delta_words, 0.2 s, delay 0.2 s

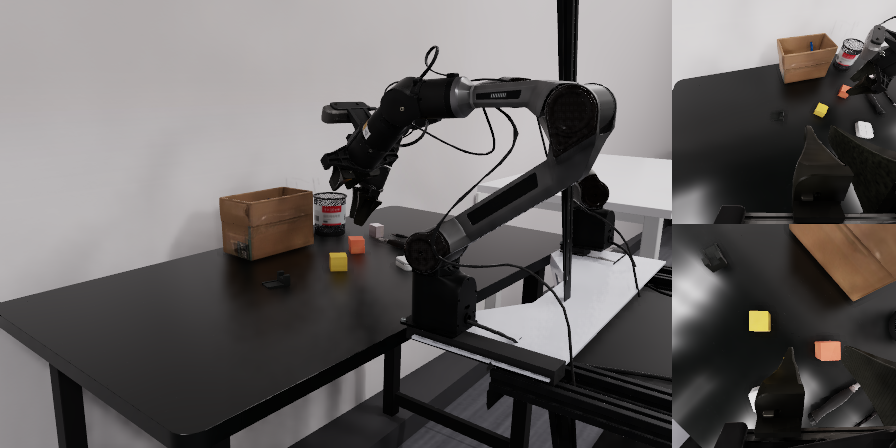R 49 299 1305, -36 93 -4, -11 0 99, 61. L 12 175 1046, -42 66 62, 83 0 56, 24. Camera 392, 0 24 97, 100 -1 0

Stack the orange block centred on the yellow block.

R right 14 up 1 away 39 tipleft 1 open 1 L right 0 open 1
